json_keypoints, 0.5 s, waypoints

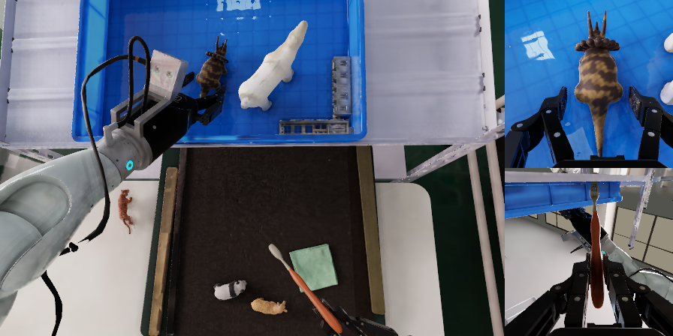R 351 -55 349, 68 73 9, -73 68 -8, 13. L 744 172 345, 76 -24 -60, -35 -93 -7, 65. Camera 446 8 895, 23 11 -97, 7 -99 -10
{"right": {"points": [270.2, -142.4, 338.9, 363.4, -65.9, 350.7, 339.5, -43.5, 348.1]}, "left": {"points": [652.0, 200.8, 416.6, 728.9, 131.9, 342.1, 758.6, 211.3, 347.9]}}

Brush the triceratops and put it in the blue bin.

{"right": {"points": [270.3, -142.3, 338.9, 358.8, -61.5, 350.3, 344.3, -47.8, 348.7]}, "left": {"points": [646.8, 200.6, 425.6, 723.9, 131.7, 351.4, 753.9, 211.1, 357.6]}}
